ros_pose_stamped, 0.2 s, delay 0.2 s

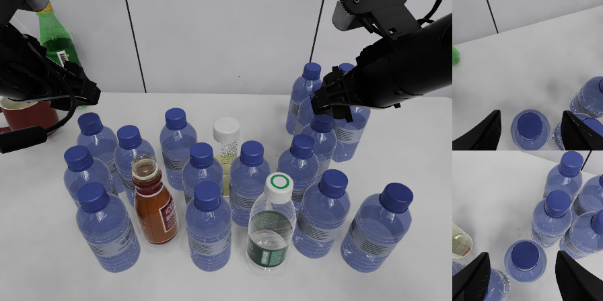R 386 -164 198, 62 25 -74, 37 -93 0, 53. L 382 191 211, 67 -21 -71, -32 -95 -2, 52. Camera 34 -16 440, 72 0 -70, 1 -100 1
right_pose: {position: {x: 0.3860, y: -0.1643, z: 0.1979}, orientation: {x: -0.917, y: -0.178, z: -0.351, w: 0.067}}
right_gripper: {position: 0.0525}
left_pose: {position: {x: 0.3818, y: 0.1907, z: 0.2109}, orientation: {x: 0.913, y: -0.152, z: 0.376, w: 0.053}}
left_gripper: {position: 0.0521}

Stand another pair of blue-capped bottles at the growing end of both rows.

right_pose: {position: {x: 0.3940, y: -0.1633, z: 0.1870}, orientation: {x: -0.916, y: -0.176, z: -0.353, w: 0.067}}
right_gripper: {position: 0.0529}
left_pose: {position: {x: 0.3822, y: 0.1923, z: 0.1601}, orientation: {x: 0.932, y: -0.149, z: 0.328, w: 0.047}}
left_gripper: {position: 0.0534}
